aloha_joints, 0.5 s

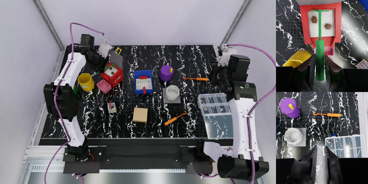R joints -7 62 73 -47 -6 -3, 296 -327 288, 81 0 -58, 1 -100 0, 11. L joints -6 108 101 -55 17 32, 435 228 165, 42 -34 -84, -67 -74 -3, 16. Camera -176 11 952, 51 1 -86, 0 -100 -1
[-0.110, 1.888, 1.757, -0.955, 0.294, 0.558, 0.18, -0.130, 1.074, 1.282, -0.817, -0.111, -0.047, 0.13]

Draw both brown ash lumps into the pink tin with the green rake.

[-0.109, 1.900, 1.745, -0.957, 0.295, 0.549, 0.00, -0.130, 1.074, 1.282, -0.817, -0.111, -0.047, 0.12]
